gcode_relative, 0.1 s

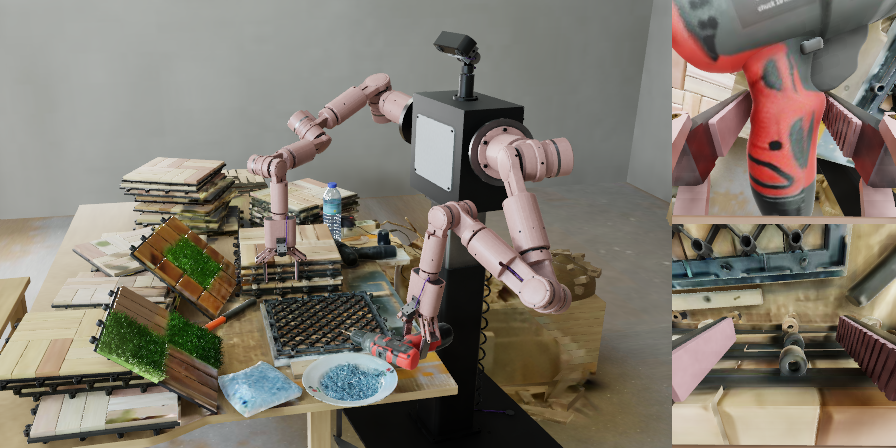R 458 -97 68, 1 3 -100, 98 -20 1, 81. L 278 389 77, 10 -9 -99, 22 -97 11, 57. Camera 944 1675 908, -32 -88 -34, -94 35 0

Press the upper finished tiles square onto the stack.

T1 G91 G1 X-1.0 Y-1.4 Z-0.2 A0.1 B0.0 C-0.1 S81.1
T2 G91 G1 X0.0 Y0.0 Z0.0 A0.0 B0.0 C0.0 S16.3
